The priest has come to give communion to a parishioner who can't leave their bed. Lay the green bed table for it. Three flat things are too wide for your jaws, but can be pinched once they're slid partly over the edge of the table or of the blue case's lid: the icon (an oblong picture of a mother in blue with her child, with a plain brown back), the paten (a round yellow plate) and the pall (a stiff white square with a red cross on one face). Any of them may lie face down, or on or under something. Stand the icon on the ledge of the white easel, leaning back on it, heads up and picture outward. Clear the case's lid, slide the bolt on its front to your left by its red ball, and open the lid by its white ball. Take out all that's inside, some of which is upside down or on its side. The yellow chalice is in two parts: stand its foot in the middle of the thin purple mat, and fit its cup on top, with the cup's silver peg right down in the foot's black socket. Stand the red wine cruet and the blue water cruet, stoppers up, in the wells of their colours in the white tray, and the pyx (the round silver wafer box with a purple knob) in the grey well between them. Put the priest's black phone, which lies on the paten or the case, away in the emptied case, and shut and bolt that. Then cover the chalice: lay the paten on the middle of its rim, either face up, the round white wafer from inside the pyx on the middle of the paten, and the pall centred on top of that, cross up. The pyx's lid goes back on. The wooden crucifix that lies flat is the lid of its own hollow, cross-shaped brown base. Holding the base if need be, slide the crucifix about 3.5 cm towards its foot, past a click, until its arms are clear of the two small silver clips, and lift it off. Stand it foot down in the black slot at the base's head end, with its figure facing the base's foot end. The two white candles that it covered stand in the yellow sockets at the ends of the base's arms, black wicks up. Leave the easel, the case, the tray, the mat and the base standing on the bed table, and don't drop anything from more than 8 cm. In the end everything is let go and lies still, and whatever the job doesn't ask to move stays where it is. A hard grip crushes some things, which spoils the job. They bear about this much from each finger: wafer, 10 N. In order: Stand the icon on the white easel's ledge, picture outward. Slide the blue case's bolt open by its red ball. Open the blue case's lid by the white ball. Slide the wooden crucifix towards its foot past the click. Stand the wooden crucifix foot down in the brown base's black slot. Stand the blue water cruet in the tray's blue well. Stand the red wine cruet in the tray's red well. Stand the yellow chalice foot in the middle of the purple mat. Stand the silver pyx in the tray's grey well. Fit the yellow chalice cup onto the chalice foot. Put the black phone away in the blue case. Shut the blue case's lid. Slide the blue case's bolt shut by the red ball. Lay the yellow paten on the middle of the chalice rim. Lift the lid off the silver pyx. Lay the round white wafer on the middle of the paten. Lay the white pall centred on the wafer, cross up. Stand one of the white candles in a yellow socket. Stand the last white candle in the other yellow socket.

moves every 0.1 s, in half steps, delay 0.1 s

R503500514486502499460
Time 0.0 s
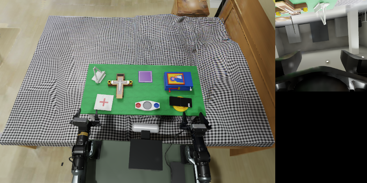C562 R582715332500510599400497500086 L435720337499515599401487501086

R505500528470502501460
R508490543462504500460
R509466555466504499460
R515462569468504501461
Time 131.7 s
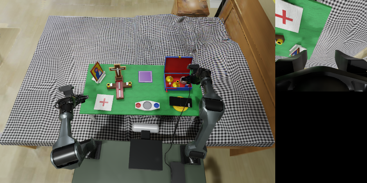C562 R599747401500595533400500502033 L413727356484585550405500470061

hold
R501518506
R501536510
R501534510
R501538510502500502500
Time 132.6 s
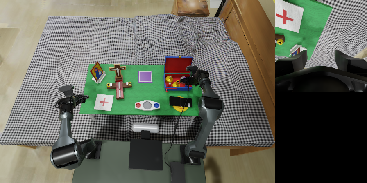C562 R599754402499594533400499502033 L413727356484585550405500470061

R503524510
R503520508
R503518508
R503518508
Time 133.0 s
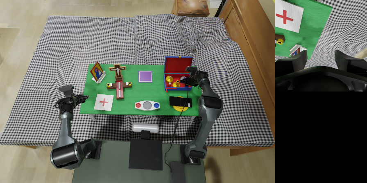C562 R599757403499594533400499502033 L413727356484585550405500470061

R503522508
R501522508
R501516506
R501510506
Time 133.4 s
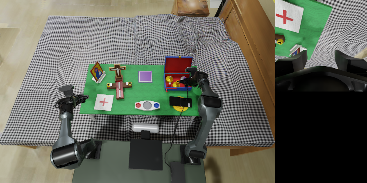C562 R599759403499594533400499502033 L413727356484585550405500470061

R500506504
R500504504
R501504506
R500504504
R500504504
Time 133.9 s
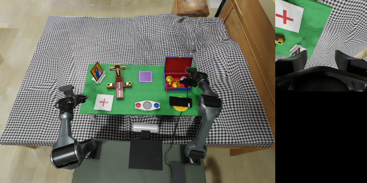C562 R599760403499594533400499502033 L413727356484585550405500470061

hold
hold
hold
R500498500500500500494
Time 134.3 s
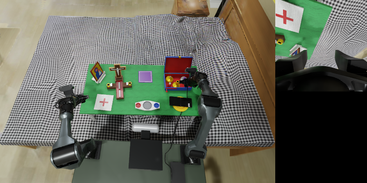C562 R599760404500594533400499502033 L413727356484585550405500470061

R500498500500500500494
R500498500500500500488
R500498500500500500488
R500498500500500500488
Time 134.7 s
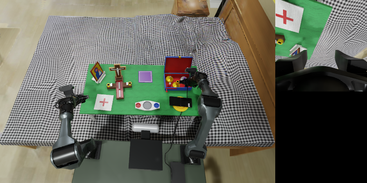C562 R599760404500594533400499502021 L413727356484585550405500470061

R500498500500500500490
R500498500500500500491
R500498500500500500494
R500498500500500500495
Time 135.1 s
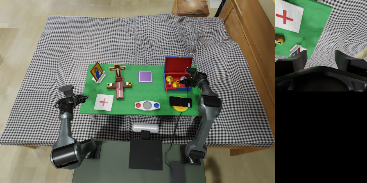C562 R599760404500594533400499502016 L413727356484585550405500470061

R500498500500500500504
hold
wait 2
R500474500
R500448500
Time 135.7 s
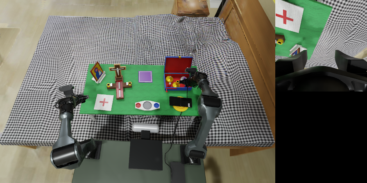C562 R599760404499594533400499502016 L413727356484585550405500470061

R485422489500488500500
R470408481502478498500
R451424469502464498500
R436446462500456498500
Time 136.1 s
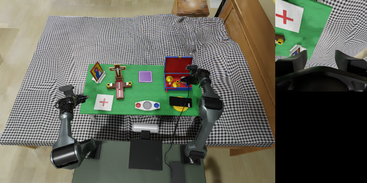C562 R597749402498594534400499496016 L413727356484585550405500470061

R427470455498450500500
R425488451496448500500
R425496451496448500500
R427500451496450500500
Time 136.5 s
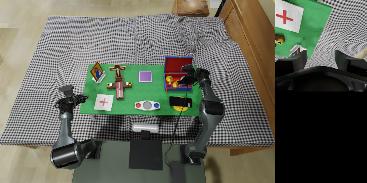C562 R587742396489594533405500469016 L413727356484585550405500470061

R427504451496450500500
R425508449496450502500
R424512447496450502500
R424514447494450503500
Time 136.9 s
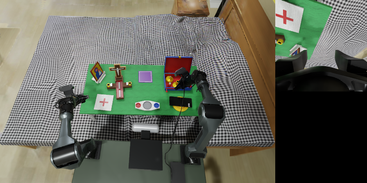C562 R576741389481594529417501444016 L413727356484585550405500470061

R424516447494450503500
R424518445494450503500
R422522443492450503500
R422524441492450503500
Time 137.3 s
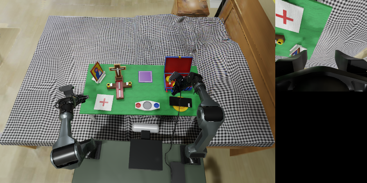C562 R566741383475594524436503423016 L413727356484585550405500470061

R422524439490450503500
R424524439490450503500
R423524437490450503500
R423524437488450503500
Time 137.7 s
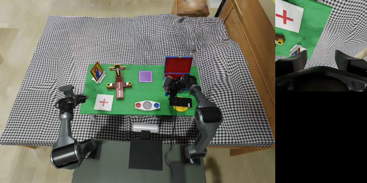C562 R555743376470594517460504408016 L413727356484585550405500470061

R425524435488450501500
R429524437488454501500
R446522445486466501500
R465536455486478503500
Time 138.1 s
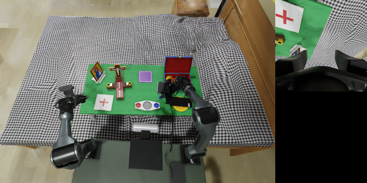C562 R545744370468594511486506401016 L413727356484585550405500470061

R478546464484486504500
R483552470484492504500
R483550472486494501500
R484546475486496501500
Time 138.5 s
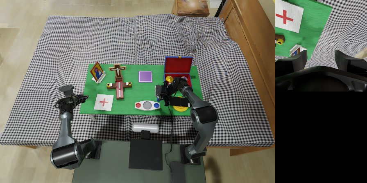C562 R542747367467594506495505400016 L413727356484585550405500470061

R486542475486496503500
R487540475486496503500
R487540473486496503500
R487540473486498501500
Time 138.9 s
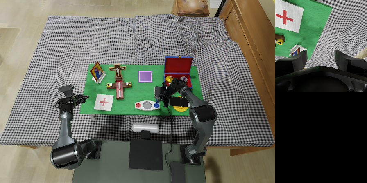C562 R541750367467594505497505400016 L413727356484585550405500470061

R487534473486498501500
R489528475486500503500
R491524475486500503500
R493524475486500503500
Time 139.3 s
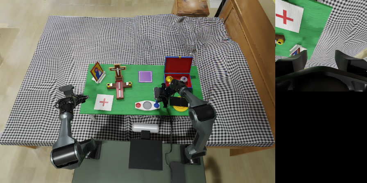C562 R540752367467594505498505400016 L413727356484585550405500470061

R494524477486500501500
R496522476486500501500
R496518480488500501500
R496510484492500501500
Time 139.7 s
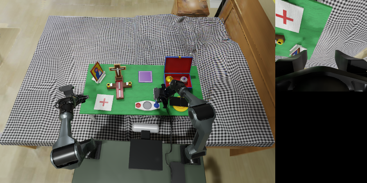C562 R540754366466594503498503400016 L413727356484585550405500470061

R497506488
R497502490
R499500494
R500500496
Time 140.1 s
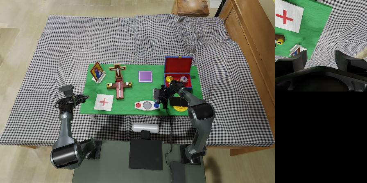C562 R540755365466594501498500400016 L413727356484585550405500470061

hold
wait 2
R502506500
R502512500
R502518500
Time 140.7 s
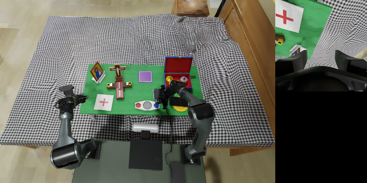C562 R540755364466594500498499400016 L413727356484585550405500470061

R502516504
R501508506
R501502508
R501500508
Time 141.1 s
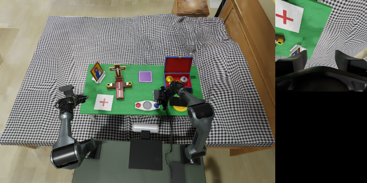C562 R540757363466594499498498400016 L413727356484585550405500470061

R501500508
R501506508
R501512508
R503514506
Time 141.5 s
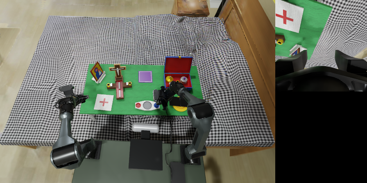C562 R540758364466594500498499400016 L413727356484585550405500470061

R502510504
R502506502
hold
hold
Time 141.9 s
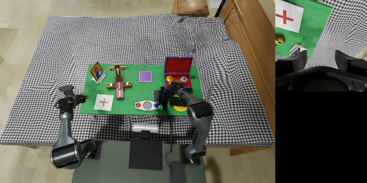C562 R540759364466594500498499400016 L413727356484585550405500470061

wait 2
R500506502
R500510502
R500510502
R500506502
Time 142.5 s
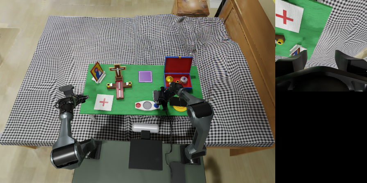C562 R540760364466594500498500400016 L413727356484585550405500470061

R500506502
R500506502
R500506502
R500506502
hold
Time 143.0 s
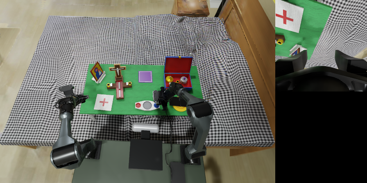C562 R540760364466594500498500400016 L413727356484585550405500470061

hold
R502498500500500500515
R500498500500500500515
R502498500500500500509
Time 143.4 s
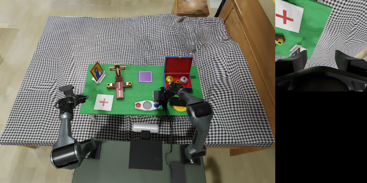C562 R540761364466594500498500400025 L413727356484585550405500470061

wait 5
R506480499
R510462499
R514444497
R514432499
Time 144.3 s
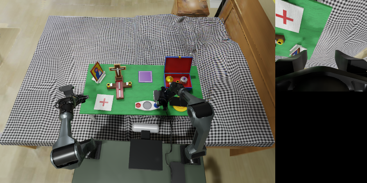C562 R541758364466594500498499400029 L413727356484585550405500470061

R510450501
R506472501
R502488502
R502492502
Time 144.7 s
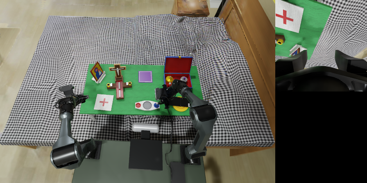C562 R542752364466594500498500400029 L413727356484585550405500470061

R502492504
R500492504
R500492502
R500496502
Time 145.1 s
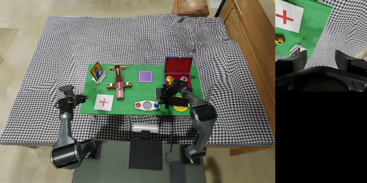C562 R542751364466594500498499400029 L413727356484585550405500470061

hold
hold
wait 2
R507492511508512497500
R516484525518526494500
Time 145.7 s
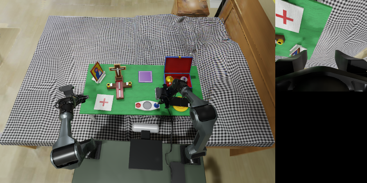C562 R542751364466594501498500400029 L413727356484585550405500470061

R521480534523538494500
R524484538526542495500
R522488540528542497505
R522490540528542497500
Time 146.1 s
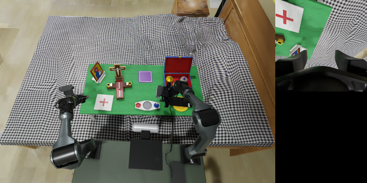C562 R546747368470594516479510403031 L413727356484585550405500470061

R520490544528542499500
R523490546530542503500
R523490550533542505500
R523490552533540507500
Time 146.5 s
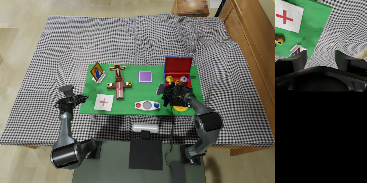C562 R550746373477592533456520412034 L413727356484585550405500470061

R522488556535540509500
R522484558535540513500
R522484558536538515500
R522482560538536516500
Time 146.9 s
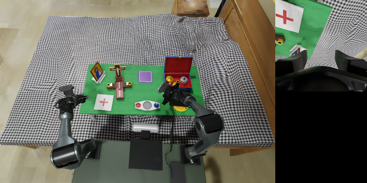C562 R554747378482586548436527428034 L413727356484585550405500470061

R522480562538536520500
R524480564538536522500
R527484566539534524500
R529486566537534527500
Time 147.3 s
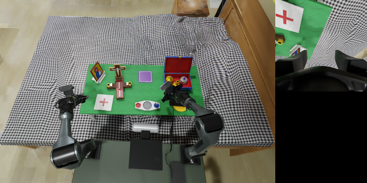C562 R557746384485578561420527447034 L413727356484585550405500470061

R529486566537532531500
R525484566537528532500
R518482565537524532500
R514480559535518531500
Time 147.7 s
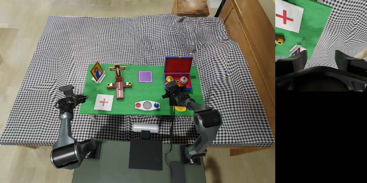C562 R563749391489569571407518468034 L413727356484585550405500470061

R509476551533512525500
R505474546530508521500
R498474542530504517500
R496474541528502515500
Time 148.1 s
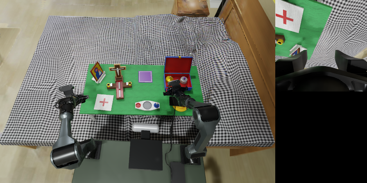C562 R567751395489563577402507480034 L413727356484585550405500470061

R496472539527502513500
R498470536527502513500
R496466539527502513500
R493462535527500511500
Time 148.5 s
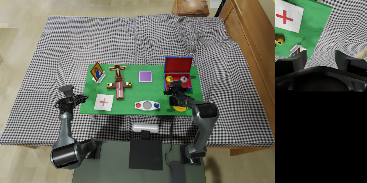C562 R568754398489561579401501486034 L413727356484585550405500470061

R491460531525496506500
R487456527526494503500
R487454527524494502500
R487454527524494502500
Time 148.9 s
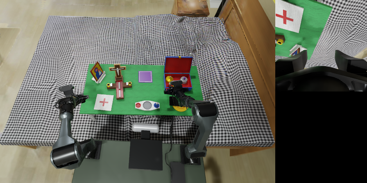C562 R569754398489560580401499488034 L413727356484585550405500470061

R486456525524494502500
R486458523522494502500
R490464521518496502500
R493474515514496503500
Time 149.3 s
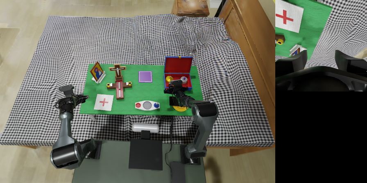C562 R568752400488555582401499486034 L413727356484585550405500470061

R495480511510498501500
R499488508506500501500
R500494504
hold
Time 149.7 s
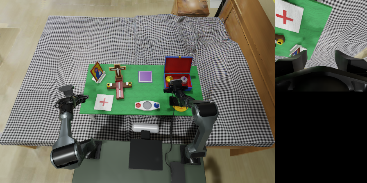C562 R567749402486551585401499484034 L413727356484585550405500470061

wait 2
R500516504
R499532506
R499532506
R497528510
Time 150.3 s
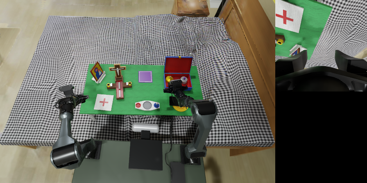C562 R567752402486551585401499485034 L413727356484585550405500470061

R495520515
R495516515
R495510509
R495508509
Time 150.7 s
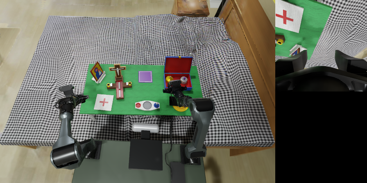C562 R567756404487551585401499485034 L413727356484585550405500470061

R495508509
R493510511
R493512511
R493508509
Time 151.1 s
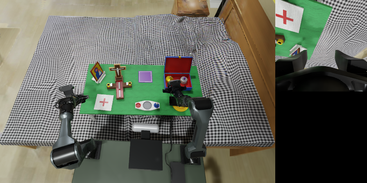C562 R567758406487551585401499485034 L413727356484585550405500470061

R494502505
R494498501
R494496501
R494496501
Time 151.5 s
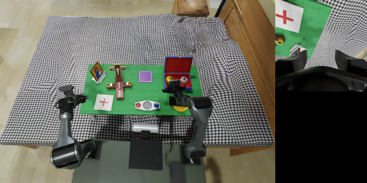C562 R567759407487551585401499485034 L413727356484585550405500470061

R494496501
R494496501
R496496500
hold
hold
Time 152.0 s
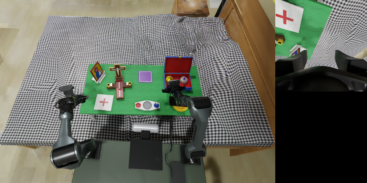C562 R566759407486551585401499485034 L413727356484585550405500470061

R500498500502500500494
R500498500502500500494
R500498500502500500488
R500500498500500500488
R500502498500500500488
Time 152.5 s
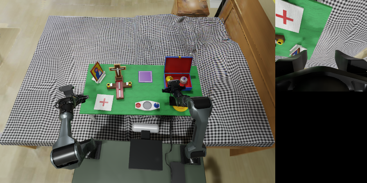C562 R566759407486550585401499485022 L413727356484585550405500470061

R500502498500500500490
R500502498500500500491
R500502498500500500494
R500502498500500500494
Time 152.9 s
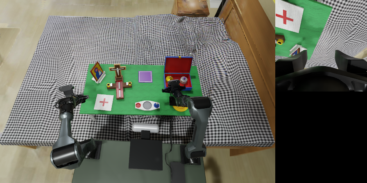C562 R566759407486550585401499485016 L413727356484585550405500470061

R500502498498500500504
hold
hold
hold
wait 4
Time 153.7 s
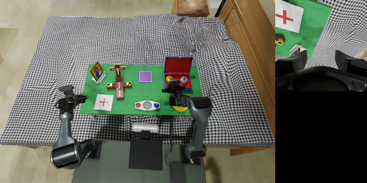C562 R566759407486550585401499485016 L413727356484585550405500470061

hold
R500478500
R502456500
R494422497502496500500
R487400493502494502500
R466396479502486502500
